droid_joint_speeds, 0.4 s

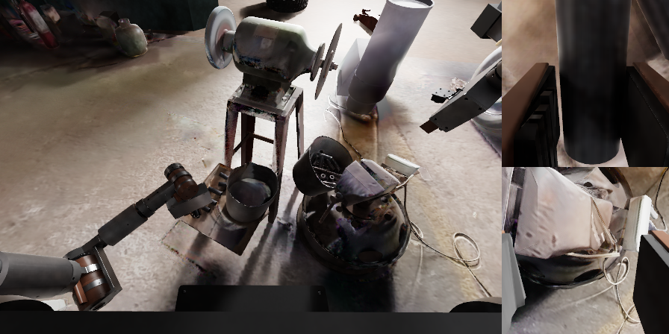R joints -35 34 79 -119 76 130 10, 558 -444 493, 31 0 -95, 61 -77 20, 39. L joints -100 -94 127 -91 -4 99 -79, 514 219 61, 0 -1 -100, 48 -88 1, 21. Torso joints 232. Base. Camera 156 -2 856, 59 1 -81, 0 -100 -1

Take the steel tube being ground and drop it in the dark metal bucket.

[0.00, 0.00, 0.00, 0.00, 0.00, 0.00, 0.00, 0.47, -0.10, 0.11, 0.00, -0.08, -0.29, 0.00, 0.47, 0.78, 0.000, 0.000, 0.000, 0.000]
